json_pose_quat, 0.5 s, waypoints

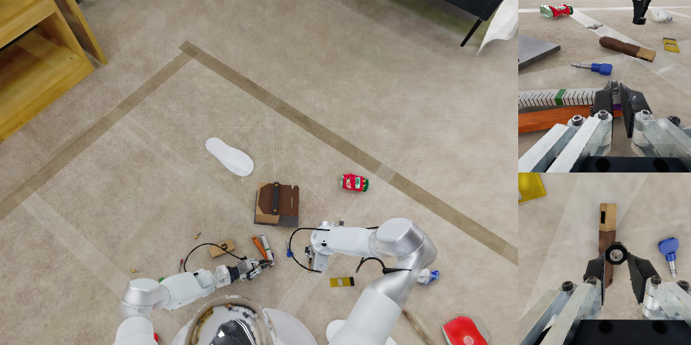R 373 -279 82, 0 1 -100, 17 99 1, 21. L 363 -107 45, 32 -91 -25, -94 -34 6, 9. Camera 80 -30 1531, 43 -2 -90, -1 -100 2
{"right": {"position": [0.373, -0.279, 0.082], "rotation": [0.000, 0.083, 0.997, 0.005], "gripper": 0.021}, "left": {"position": [0.363, -0.107, 0.045], "rotation": [0.369, 0.657, -0.440, 0.488], "gripper": 0.009}}

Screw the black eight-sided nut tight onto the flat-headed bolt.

{"right": {"gripper": 0.000}, "left": {"position": [0.362, -0.079, 0.048], "rotation": [0.353, 0.664, -0.430, 0.500], "gripper": 0.007}}
